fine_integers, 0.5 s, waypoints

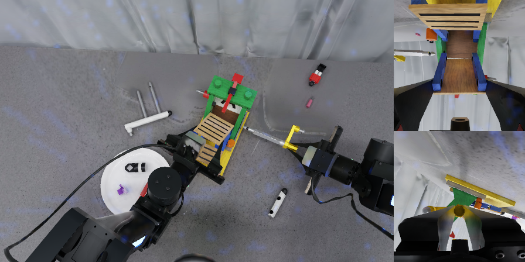R 406 -243 84, 55 69 -47, -83 40 -38, 14. L 426 -29 123, 80 -55 -26, 55 83 -5, 70. Camera 235 0 768, 31 -1 -95, -2 -100 0
40637,-24321,8375,-12923,16132,2791,1388,42576,-2861,12310,5034,17880,-4605,6991

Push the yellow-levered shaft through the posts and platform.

40628,-24345,8385,-12932,16119,2785,0,42868,-3440,12268,4344,17985,-3554,2920
